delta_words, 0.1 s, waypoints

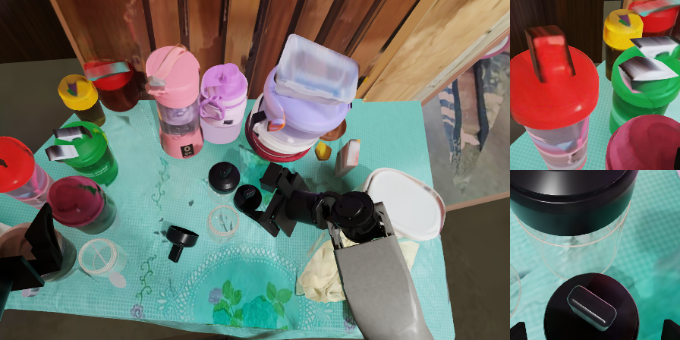R 102 603 183, -66 67 33, 45 1 89, 73. L -256 455 95, -14 40 91, 99 0 16, 89. Camera 646, 15 92 37, 99 -16 0

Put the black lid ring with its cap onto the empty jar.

R left 11 down 16 away 5 tipright 1 open 1 L right 0
